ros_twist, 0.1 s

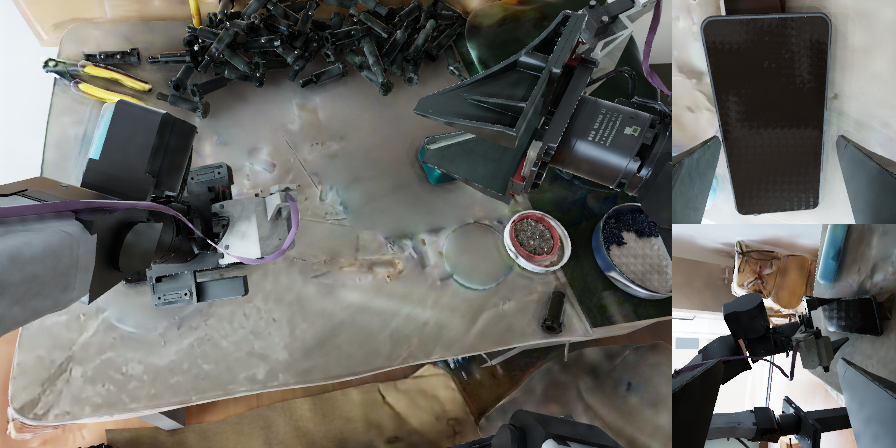R 277 -175 265, 70 68 -22, 9 -39 -92, 86. L 323 51 39, 32 -39 -86, -93 3 -36, 87. Camera 60 1 563, 43 -21 -88, -23 -97 12

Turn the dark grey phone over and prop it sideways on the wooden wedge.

right_twist: {linear: {x: 0.000, y: 0.000, z: 0.000}, angular: {x: 0.00, y: 0.00, z: 0.00}}
right_gripper: {position: 0.087}
left_twist: {linear: {x: -0.042, y: 0.016, z: 0.176}, angular: {x: 0.03, y: 0.06, z: 0.05}}
left_gripper: {position: 0.087}
